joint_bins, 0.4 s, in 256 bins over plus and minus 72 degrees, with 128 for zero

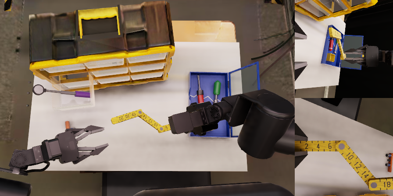R joints -34 -51 76 -135 3 55 47, 230 -60 188, -8 40 -91, 97 25 3, 18. L joints -132 148 -169 -117 6 -14 -60, 188 182 227, 26 -87 -42, -96 -27 -3, 39. Camera 164 49 975, 18 0 -98, -1 -100 0

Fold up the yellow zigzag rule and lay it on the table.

142 124 129 141 127 108 113 0 127 134 130 128 125 129 122 96
